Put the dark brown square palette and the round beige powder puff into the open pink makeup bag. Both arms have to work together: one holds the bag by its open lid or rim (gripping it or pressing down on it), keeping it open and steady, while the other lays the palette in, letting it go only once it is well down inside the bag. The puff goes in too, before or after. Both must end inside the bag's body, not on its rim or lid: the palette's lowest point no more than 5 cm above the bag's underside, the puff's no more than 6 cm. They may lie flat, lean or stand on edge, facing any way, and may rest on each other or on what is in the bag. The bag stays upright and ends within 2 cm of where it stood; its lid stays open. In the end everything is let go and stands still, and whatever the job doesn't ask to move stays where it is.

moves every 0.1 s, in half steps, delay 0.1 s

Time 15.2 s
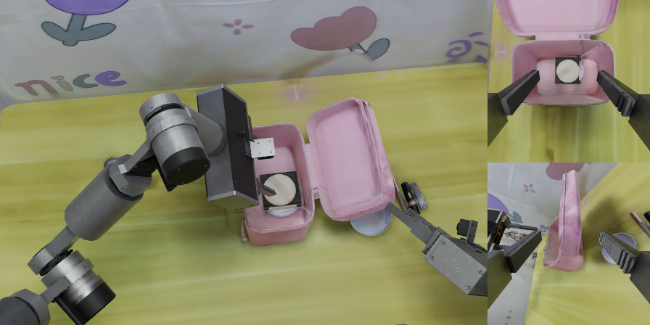C572 R561754317439538570560580508066e619734194 L511755332543590505512500401065e437727290

hold
hold
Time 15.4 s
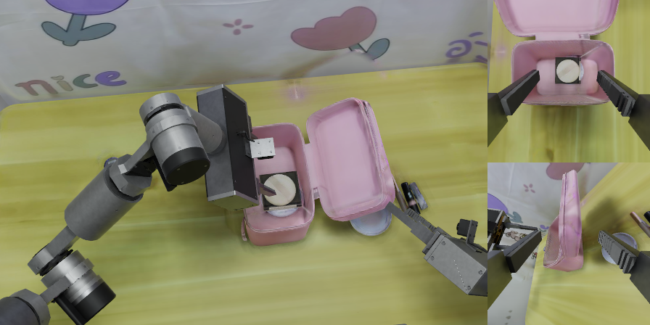C572 R561754317439538570560580508066e619734194 L511755332543590505512500401065e437727290

hold
hold
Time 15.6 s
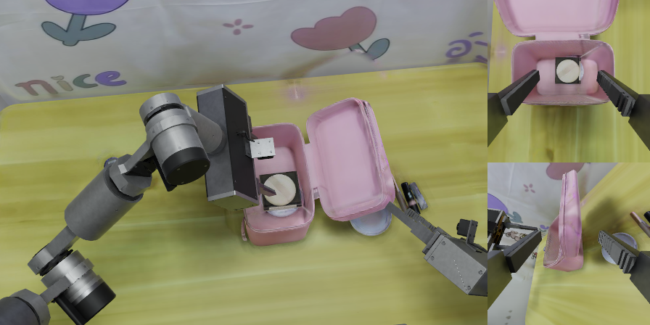C572 R561754317439538570560580508066e619734194 L511755332543590505512500401065e437727290

hold
hold
